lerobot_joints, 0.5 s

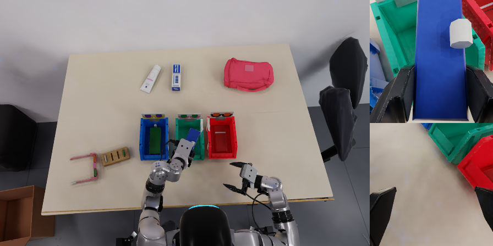R joints -4 -55 -9 -17 33 21 65, 237 -133 89, 32 85 -41, 93 -36 -2, 82. L joints -50 11 -4 -16 -82 91 65, 335 31 103, 71 -29 -64, -41 -91 -4, 43. Camera 33 38 1035, 41 0 -91, 0 -100 0
{"right_j1.pos": -3.6, "right_j2.pos": -54.7, "right_j3.pos": -8.7, "right_j4.pos": -17.0, "right_j5.pos": 33.2, "right_j6.pos": 21.3, "right_j7.pos": 65.1, "right_grip.pos": 100, "left_j1.pos": -50.2, "left_j2.pos": 10.9, "left_j3.pos": -4.1, "left_j4.pos": -16.4, "left_j5.pos": -82.3, "left_j6.pos": 90.6, "left_j7.pos": 65.4, "left_grip.pos": 53}

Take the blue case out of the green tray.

{"right_j1.pos": -3.6, "right_j2.pos": -54.8, "right_j3.pos": -8.8, "right_j4.pos": -17.1, "right_j5.pos": 33.2, "right_j6.pos": 21.3, "right_j7.pos": 65.1, "right_grip.pos": 100, "left_j1.pos": -47.4, "left_j2.pos": 47.4, "left_j3.pos": -25.8, "left_j4.pos": -33.8, "left_j5.pos": -63.8, "left_j6.pos": 73.0, "left_j7.pos": -0.9, "left_grip.pos": 0}
